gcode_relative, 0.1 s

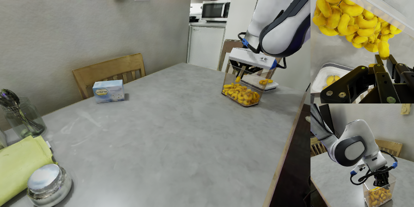R 555 -314 97, 21 -36 -91, 97 16 17, 14. Camera 371 419 365, 60 -59 -53, -71 -70 -3

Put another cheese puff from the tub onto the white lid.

G91 G1 X0.0 Y1.7 Z17.3 A0.0 B0.0 C0.0 S14.7
